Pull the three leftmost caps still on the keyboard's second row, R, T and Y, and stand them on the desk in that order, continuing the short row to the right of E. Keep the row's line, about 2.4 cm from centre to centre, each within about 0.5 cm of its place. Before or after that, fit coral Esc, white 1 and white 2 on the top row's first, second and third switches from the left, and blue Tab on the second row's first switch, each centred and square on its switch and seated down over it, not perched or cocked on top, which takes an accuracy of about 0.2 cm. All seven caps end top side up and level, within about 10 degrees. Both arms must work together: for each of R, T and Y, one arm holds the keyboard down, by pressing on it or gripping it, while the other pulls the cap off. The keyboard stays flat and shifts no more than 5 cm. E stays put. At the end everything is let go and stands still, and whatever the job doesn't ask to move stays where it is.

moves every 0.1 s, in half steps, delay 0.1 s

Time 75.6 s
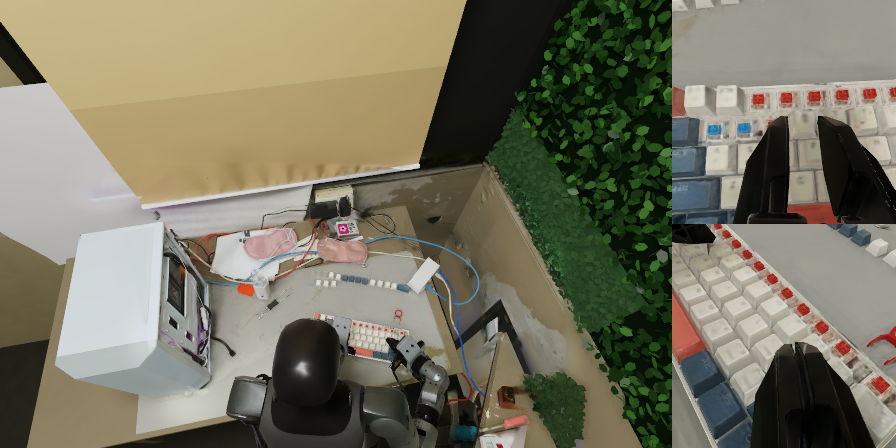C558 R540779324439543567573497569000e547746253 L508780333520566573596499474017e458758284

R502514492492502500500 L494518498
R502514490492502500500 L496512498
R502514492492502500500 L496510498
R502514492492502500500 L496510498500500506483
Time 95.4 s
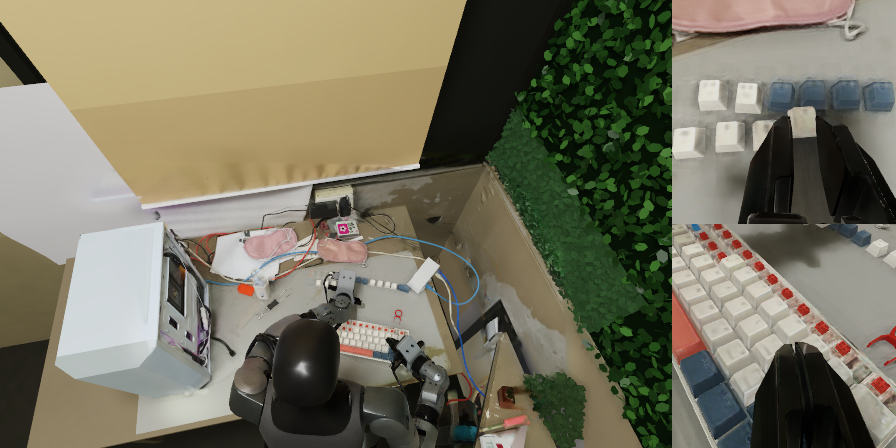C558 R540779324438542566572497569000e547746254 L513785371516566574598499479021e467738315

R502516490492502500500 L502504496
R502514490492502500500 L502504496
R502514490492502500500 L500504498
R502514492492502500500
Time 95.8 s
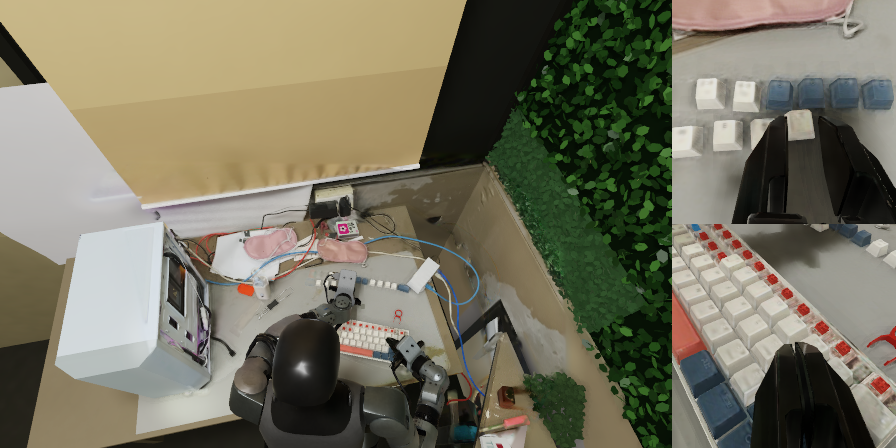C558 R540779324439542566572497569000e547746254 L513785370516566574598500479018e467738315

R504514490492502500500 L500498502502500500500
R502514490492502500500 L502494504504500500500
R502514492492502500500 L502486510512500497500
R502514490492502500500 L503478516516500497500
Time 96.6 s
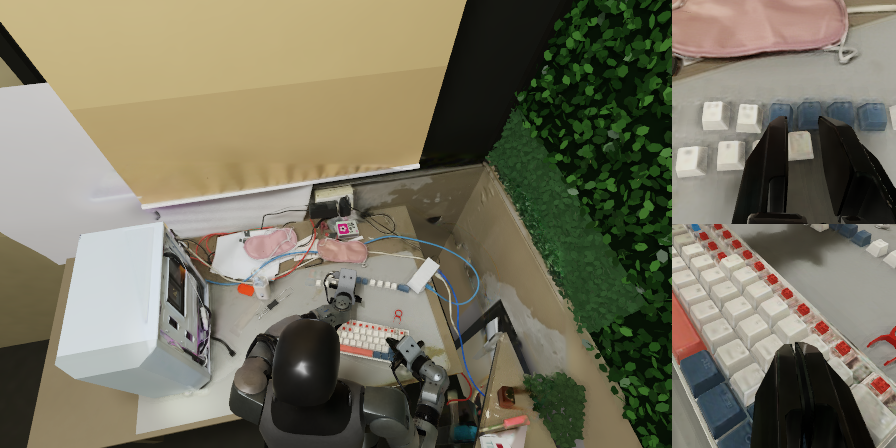C558 R540779324439542566572497569000e547746254 L513781373517557580598500479018e467738315

R502514490492502500500 L500494504
R502514490492502500500 L502496502
R502514490492502500500
R504514490492502500500 L498496502
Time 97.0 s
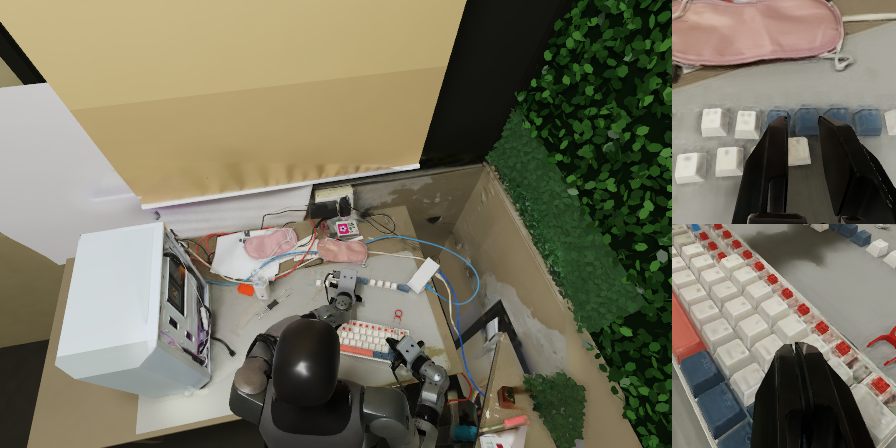C558 R540779324439542566572497569000e547746254 L514781373518556581598500478018e467738315

R502514490492502500500 L498496502
R502514490492502500500
R502514490492502500500
R502516490492502500500
R502516490492502500500
R502514490492502500500
R502514490492502500500
R502514490492502500500 L497480478
R502514490492502500500 L496458456496500500500
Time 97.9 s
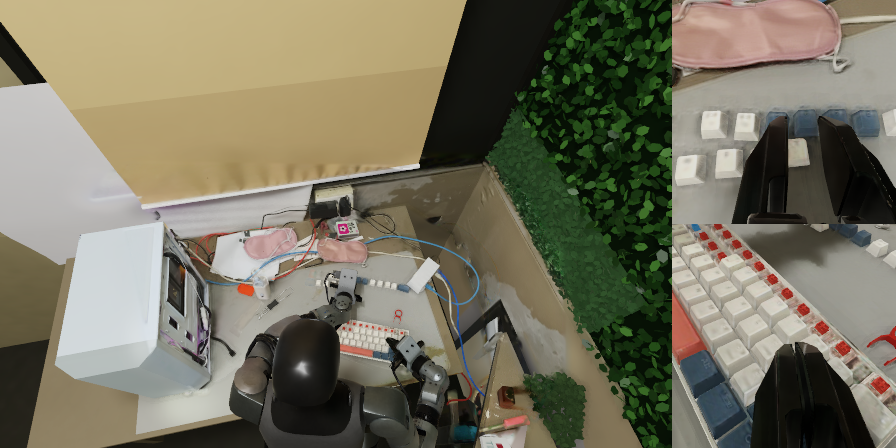C558 R540779324439542566572497569000e547746254 L513780373517556581598501479018e465738315

R502514490492502500500 L508448406492504500500
R502516490492502500500 L526452365484506499500
R504516490492502500500 L533474344484508499500
R504514490492502500500 L531494342484506501500
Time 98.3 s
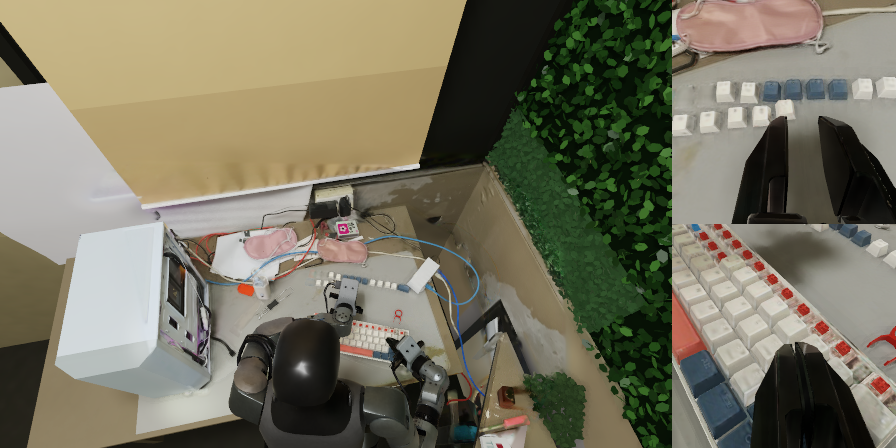C558 R540779324438542566572497569000e547746254 L515772352518561577597501476018e461741314

R502514490492502500500 L524518363486506501500
R502514490492502500500 L519524383490504498500
R502514490492502500500 L504530424
R502514490492502500500 L502528446496502500500
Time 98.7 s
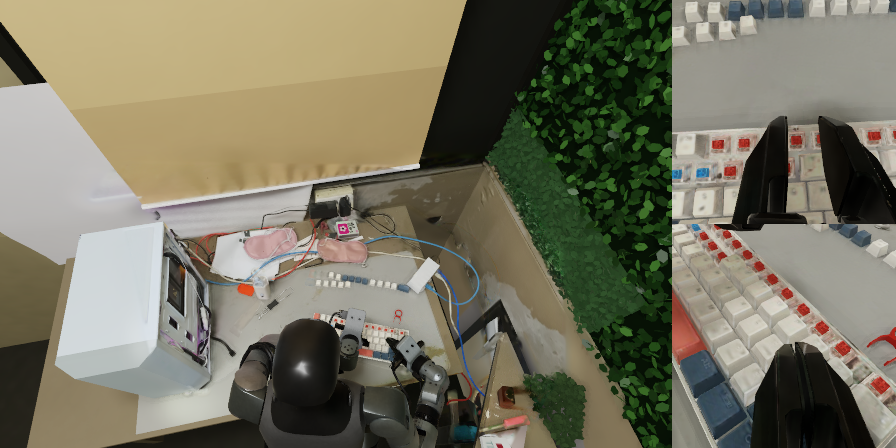C558 R540779324438542567572497569000e547746254 L518776333520565573596501474018e462746309

R502514490492502500500 L501518472
R502516490492502500500 L503508484
R502516490490502500500 L504502490
R502514490492502500500 L502502492
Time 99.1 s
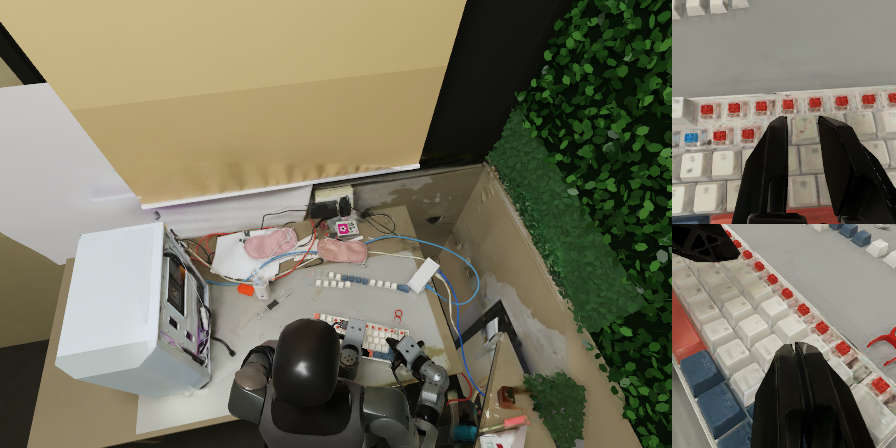C558 R540779324438542567572497569000e547746254 L518777332520565573596501473018e462747307

R502514490492502500500 L502502494
R504516490492502500500 L502502494
R502516490492502500500 L502502494
R502514490492502500500 L502500496
R502514490492502500500
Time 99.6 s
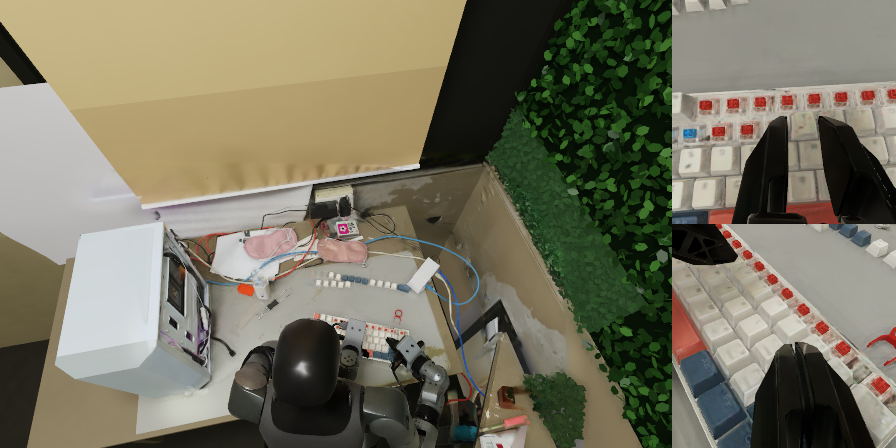C558 R540779324438542567572497569000e547746254 L518778331520566573596501473018e462748307

R502514490492502500500
R502514490492502500500
R502514490492502500500
R502514490492502500500
R504516490492502500500 L500506502
R504516490492502500500 L500512504
R502514490492502500500 L498516502
R502514490492502500500 L496518502
R502514490492502500500 L496518500
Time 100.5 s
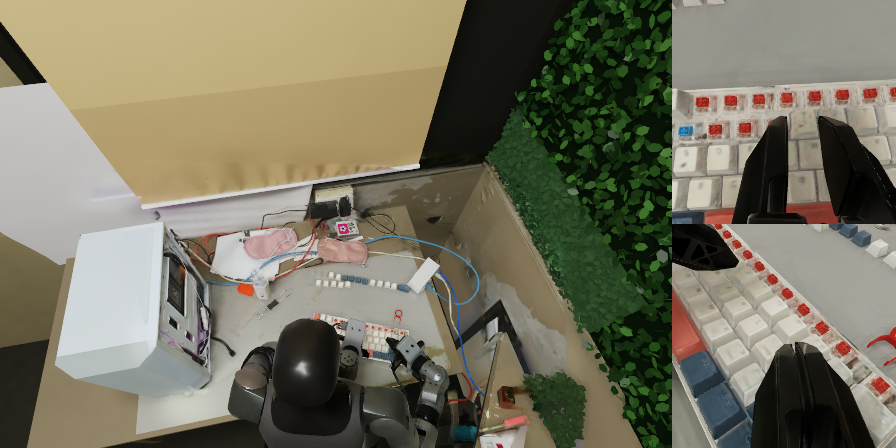C558 R540779324438542567572497569000e547746254 L518779331520566572596500473018e462748306

R502514490492502500500 L492518500
R502516490490502500500 L494514500e493512486
R502516490490502500500 L494510500e493510486
R502516490490502500500 L494510500500500504482
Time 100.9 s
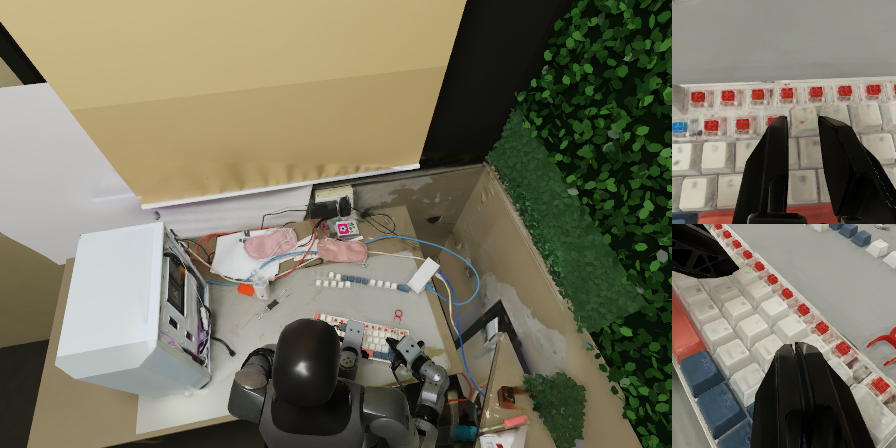C558 R540779324438542566572497569000e547746254 L518780331521565573597498474018e462749305

R504514490492502500500 L494510500500500504482
R504514490492502500500 L494510498498500504487
R504514490492502500500 L494510498498500504487
R502514490492502500500 L492510498498500504487
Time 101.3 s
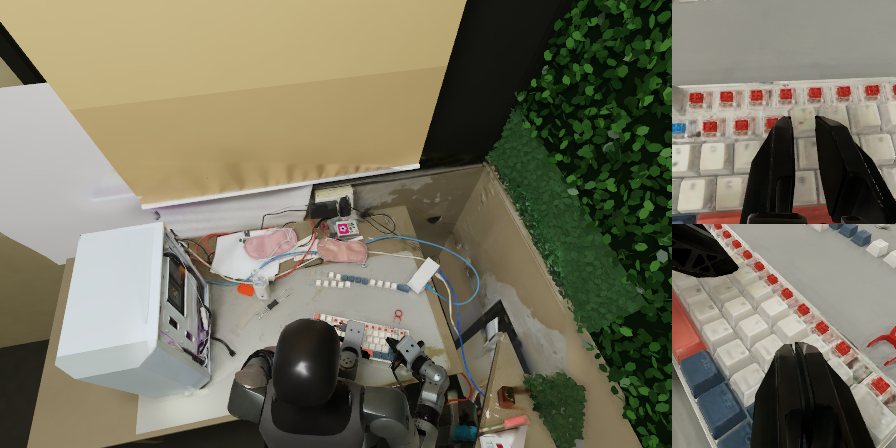C558 R540779324438542566572497569000e547746254 L518780331521564573596498474013e461750304

R502514490492502500500 L494508500
R502514490492502500500 L494508500
R502514490492502500500 L494508500
R502514490492502500500 L494506498
R502514490492502500500 L494506498
R504516490492502500500 L494506500
R502516490492502500500 L494508500
R502514490492502500500 L494508500
R502514490492502500500 L494508500
R502514490492502500500 L494508500
R502514490492502500500 L494506498
R502514490492502500500 L494506498
R502516490492502500500 L494506498
R504516490492502500500 L494508500
R504514490492502500500 L498500502
R502514490492502500500 L502492502
R502514490492502500500 L504488504
R502514490492502500500 L504484506
R502514490492502500500 L506476506
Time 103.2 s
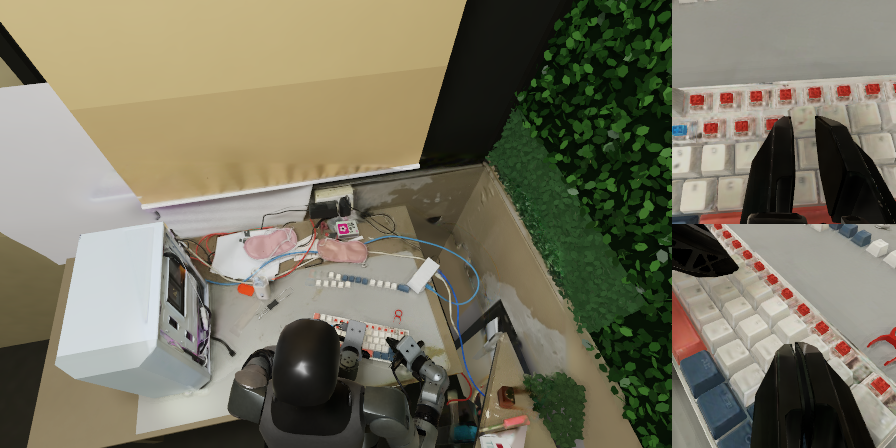C558 R540779324438542566572497569000e547746254 L518780331520566572596501473013e462749305

R502514490492502500500 L506468506
R502514490492502500500 L507464524e504496506
R502516490492502500500 L510468540e504492510
R504498490492502500500 L503470572
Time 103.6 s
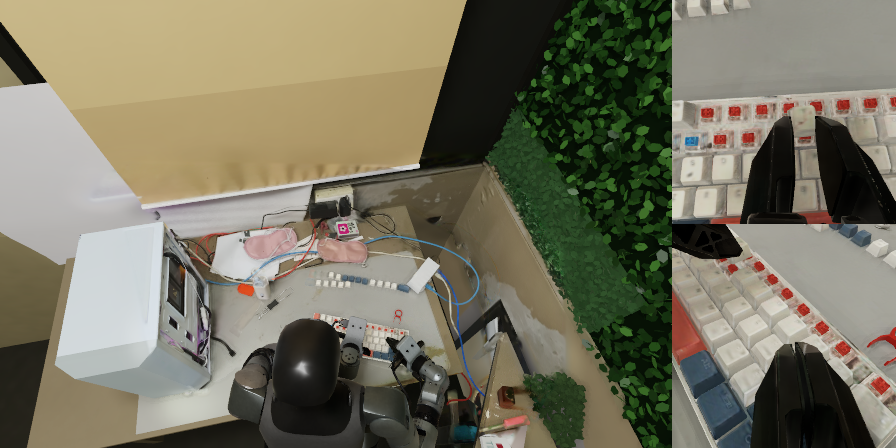C558 R540779324438542566572497569000e547746253 L518777334519566573596502474013e462748307

R504480490492502500500 L495470598502504496490
R531460485492502500530 L487486619500508496490
R561440483498500498530 L486502623498510496490
R572442489504500500521 L495516606498510496490
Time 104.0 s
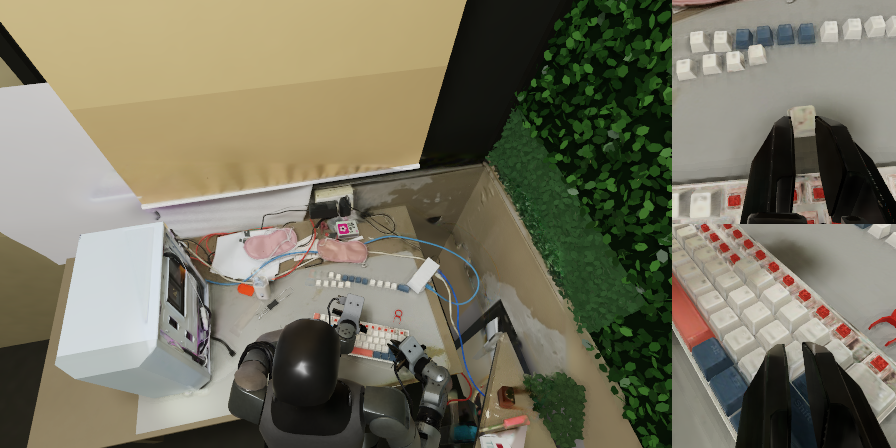C558 R545777321440548564574503567026e549744252 L516775352522565572595502469013e461743312

R564458493508500502500 L502522590500508496490
R540478496506500502500 L507518564500506498490
R520482501508498500500e518486499 L510508548
R506484504506498498500e514486497 L507496530
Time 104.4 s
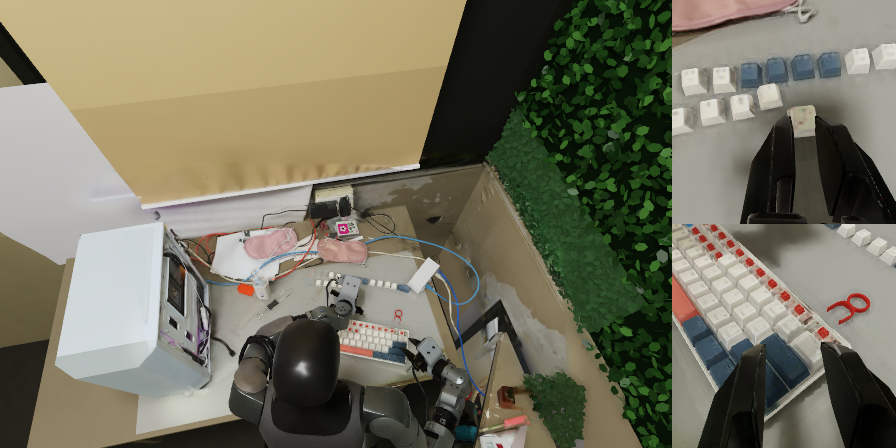C558 R552773319440548564574503567029e553742252 L516780363525568569594500465013e462739315

R500486506506498498500 L507490518
R498488506506500500500 L507486512506500496490
R500488506506498500500 L508482510506502496490
R502490504 L508482510506502496490
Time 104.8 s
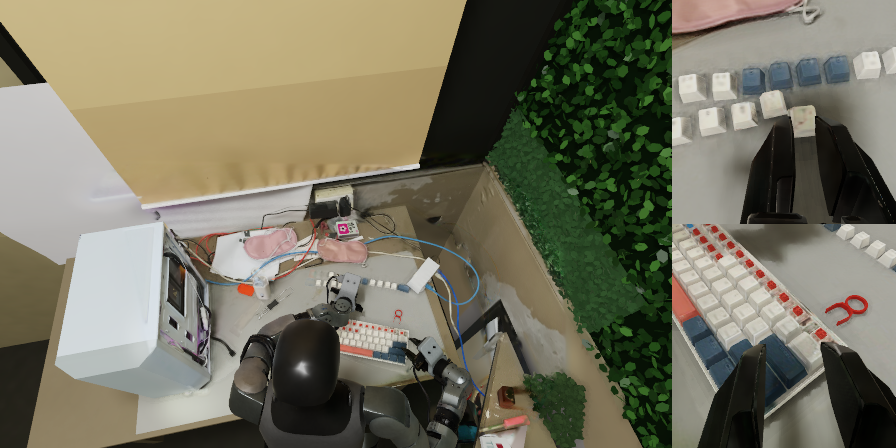C558 R552772320439547564574502568029e554741252 L516781365525568569594500466013e463739316

R502494502 L506484508
R502496502 L506486508
L504488506
L500494504
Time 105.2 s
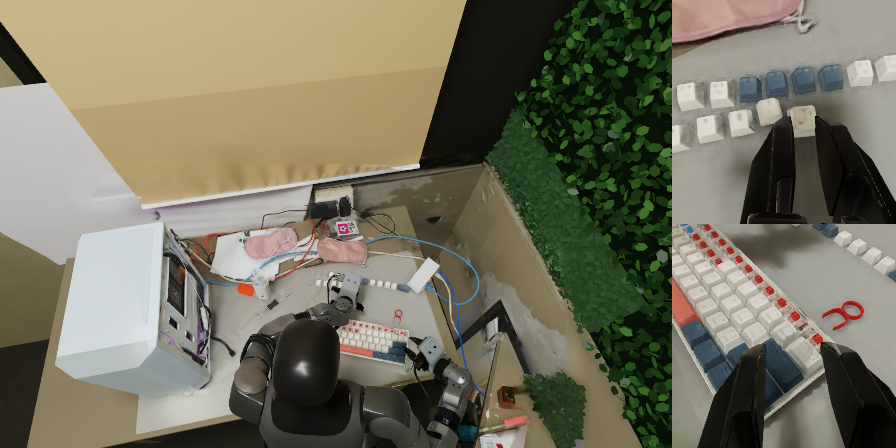C558 R552772320439546565573501568029e554741252 L517780365527566570594500465013e463738316

hold
hold
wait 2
L504506508
L511512516
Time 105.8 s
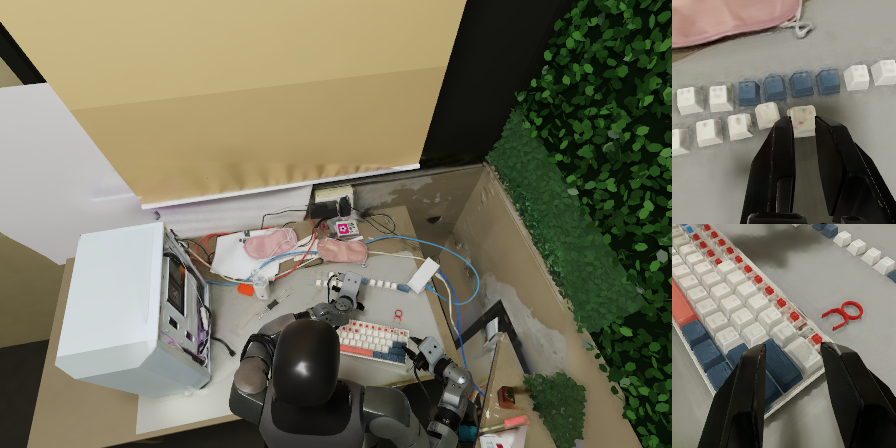C558 R553772320439546565573501568029e554740252 L518780366528566570593499464013e464738316

L507520522
L507524520
L499526516
L498526510
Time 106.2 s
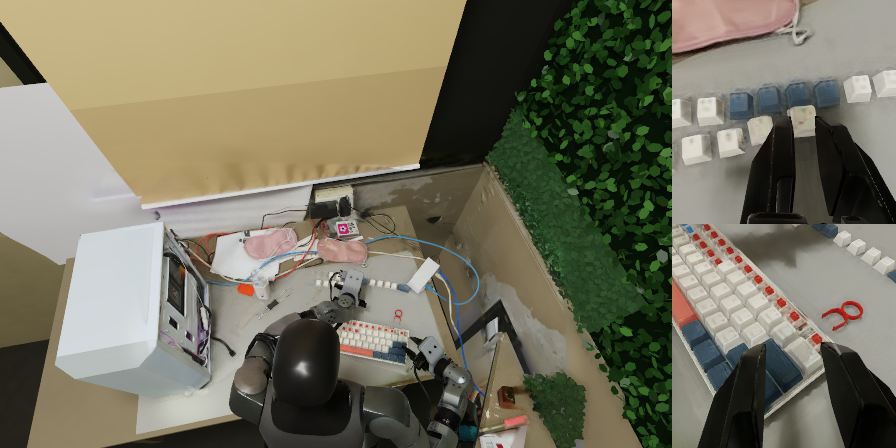C558 R553772320439546565573501568029e554740252 L519783369527566570594498465013e468737315

L496522504
L498516500
L498512500
L500512496
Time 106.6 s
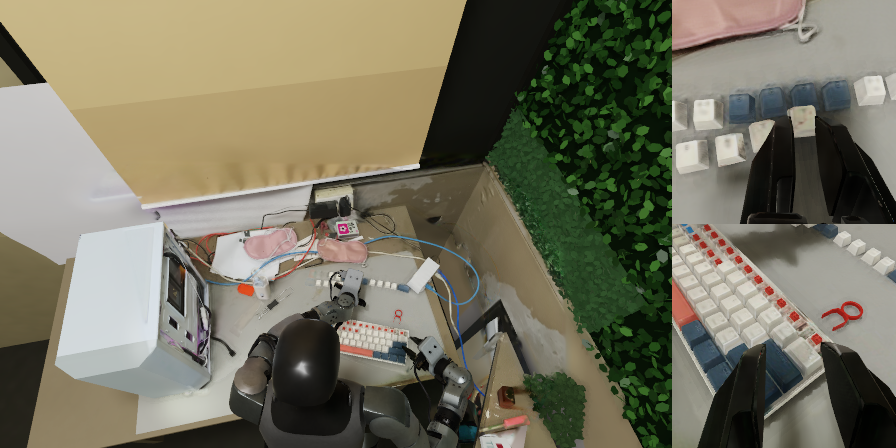C558 R553772320439546565573501568029e554740252 L519784370527565571594499465013e469737315

L500510496500500502514
L500508496500500502505
L500508494
L500508494
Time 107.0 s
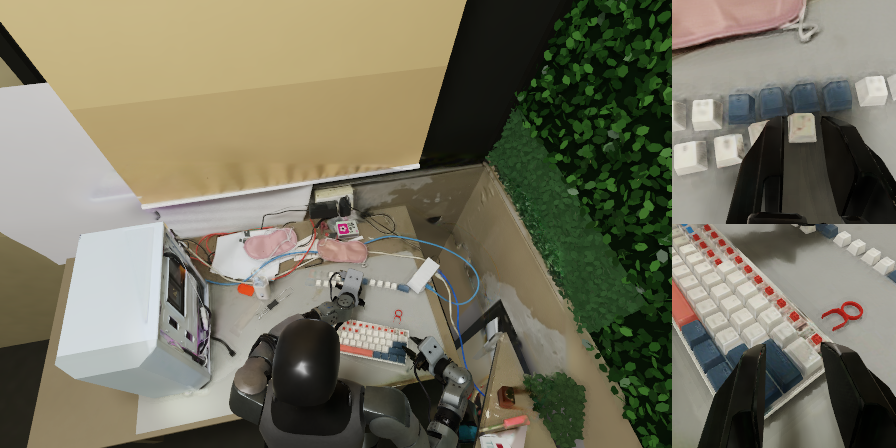C558 R553772320439546565573501568029e554740252 L519785370527565571594499466018e470737315

L500506496
hold
hold
L500498502
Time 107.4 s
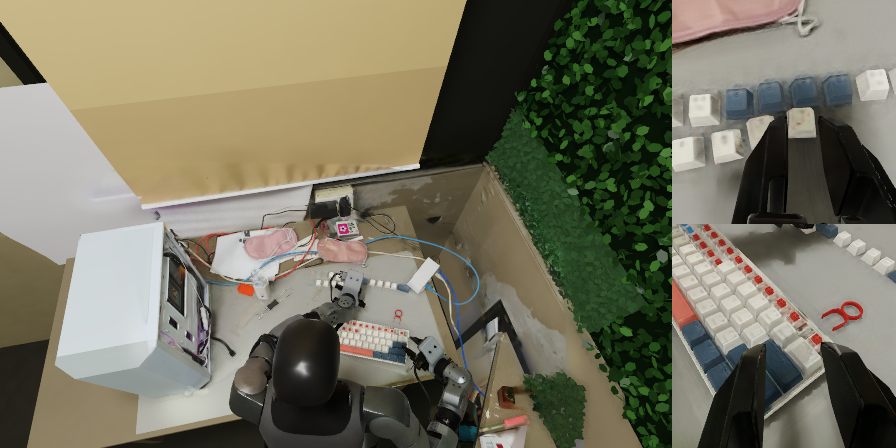C558 R553772320439546565573501568029e554740252 L519786369527566571594500465018e470738314

L502494504504500500500
L504486510510500498500
L507476516516500495500
L507474518518500493500
L507472516518500491500
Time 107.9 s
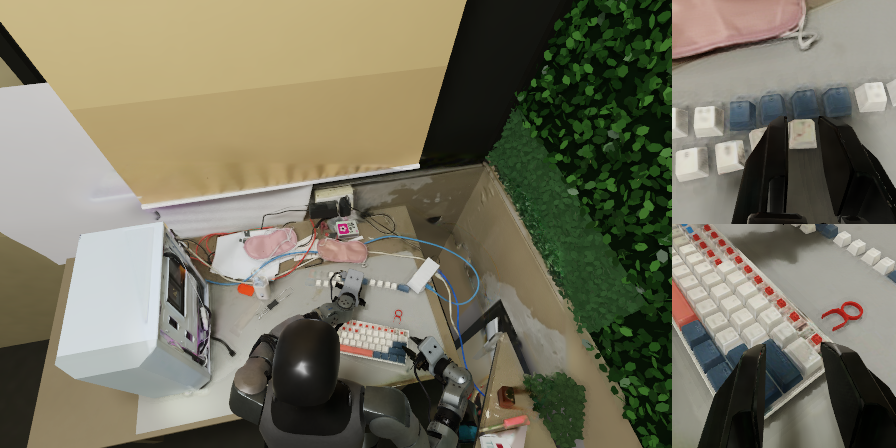C558 R553772320439546565573501568029e554740252 L519783372527560575594500466018e470738314

L504480510512500493500
L504488506506502498500
L500496504
L498498504
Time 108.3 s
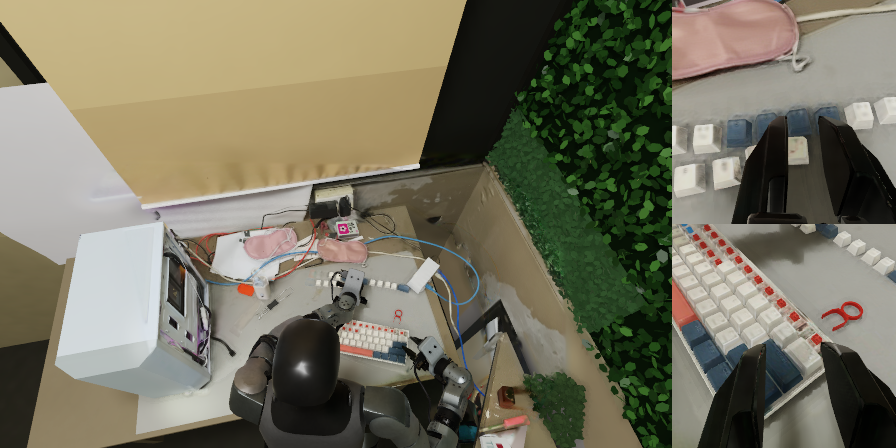C558 R553772320439546565573501568029e554740252 L521781372529556577594499465018e470738314

L496498504
L498496504
L498496504
hold
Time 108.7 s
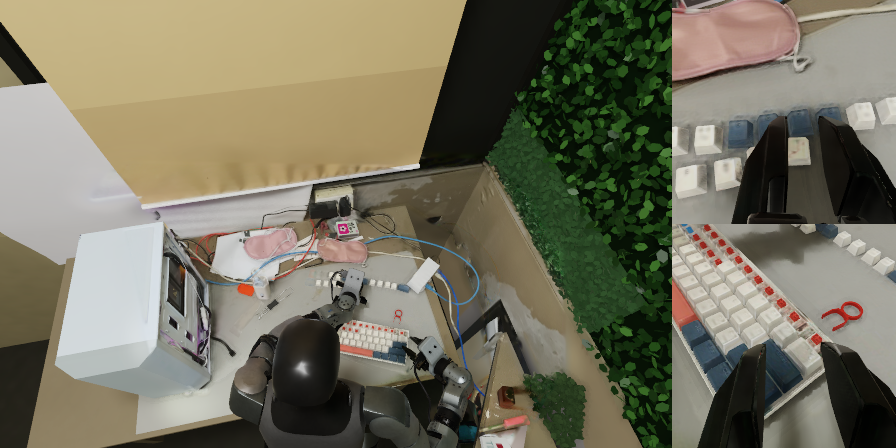C558 R553772320439546565573501568029e554740252 L520781373529556578594500465018e470738314

hold
hold
hold
L496480494500500498522
L491462488500500498522
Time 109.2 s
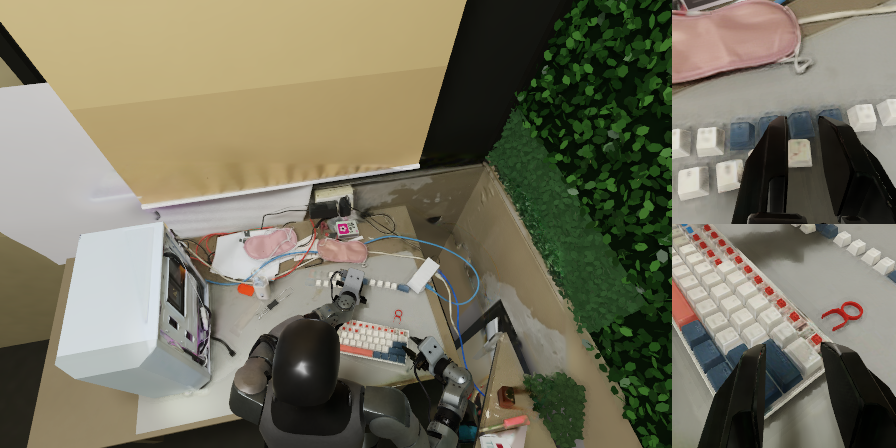C558 R553772320439546565573501568029e554740252 L520780373529556578594500465026e467738315

L477450469500500498513
L470450449
L472468449
L484484455496502494500
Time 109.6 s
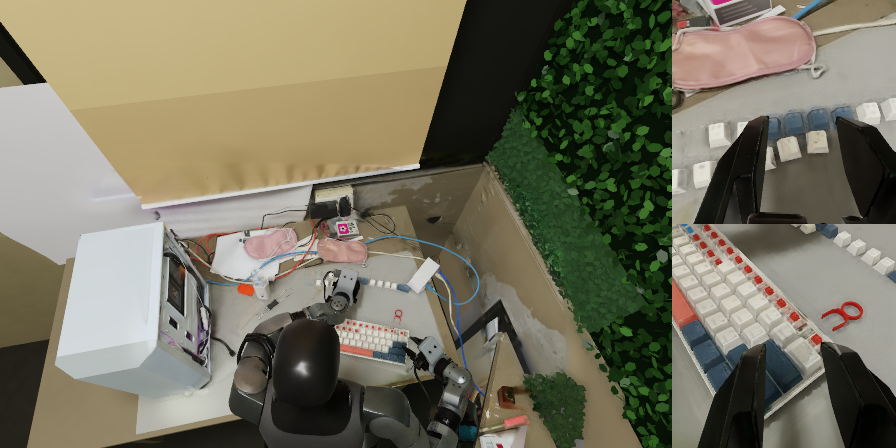C558 R553772320439546565573501568029e554740252 L513772368528555579594503465039e459738316

L495496474
L496498490
hold
hold
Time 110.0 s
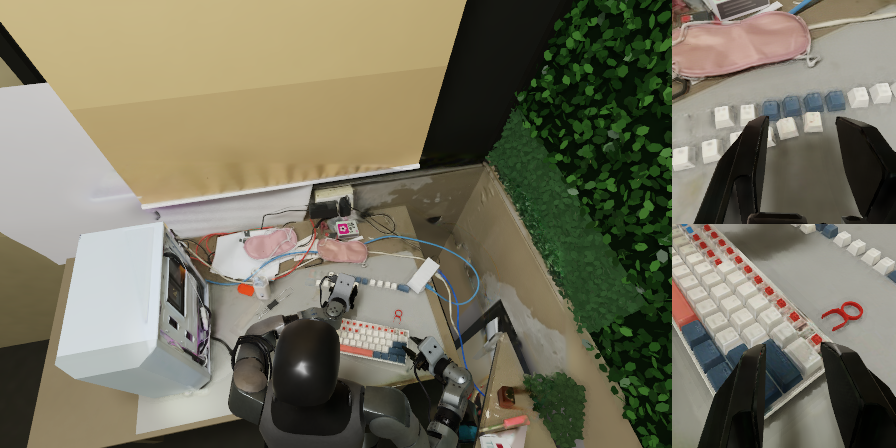C558 R553772320439546565573501568029e554740252 L513771365530555578593501464039e455739316

hold
hold
hold
hold
hold
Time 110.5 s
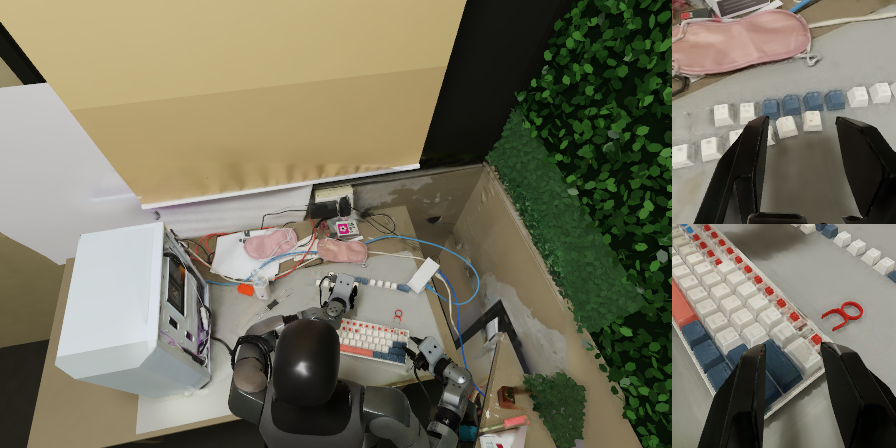C558 R553772320439546565573501568029e554740252 L513771365530555578594499465039e455739316

hold
hold
hold
hold
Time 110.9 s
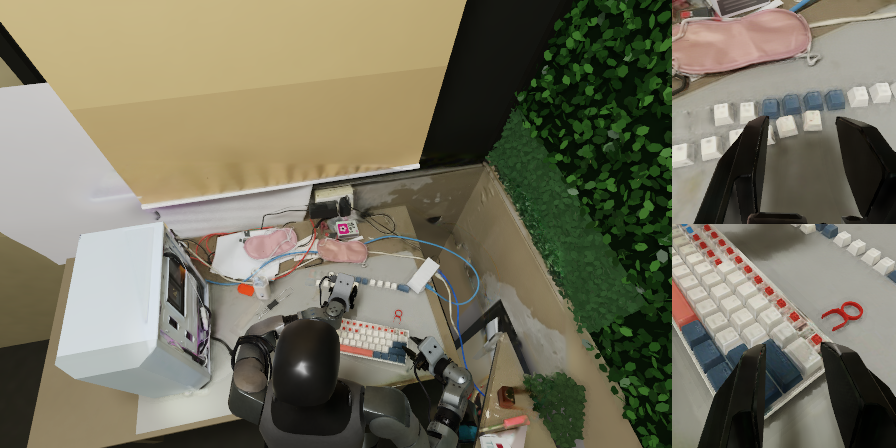C558 R553772320439546565573501568029e554740252 L513772365530555578594499465039e455739316

hold
hold
hold
hold
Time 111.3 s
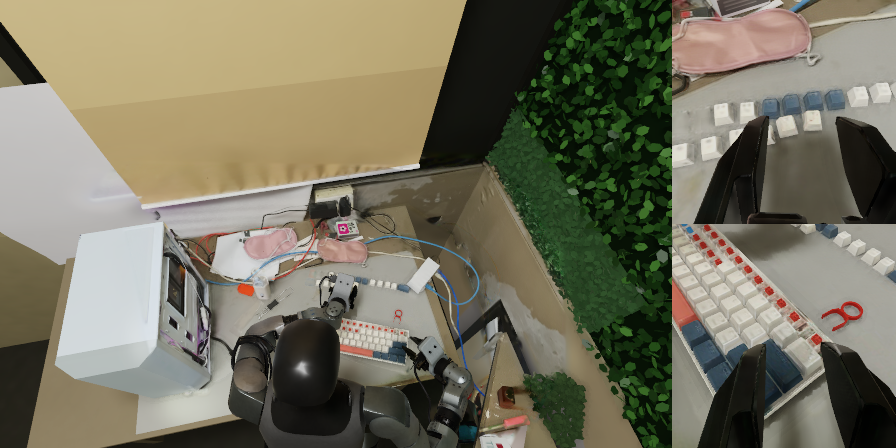C558 R553772320439546565573501568029e554740252 L513772365530555578594499465039e455739316

done
